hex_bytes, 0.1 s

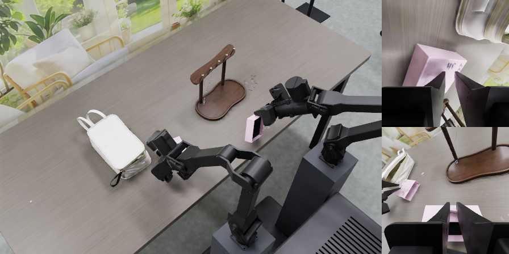R 235 1070 888, -78 56 30, 57 42 70, 8. L -79 1141 771, -24 71 66, -69 -61 40, 13. Camera 1192, 0 79 61, 100 0 0

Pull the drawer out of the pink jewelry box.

7C48587A97E88AF6A2FFF800800800800800800D86
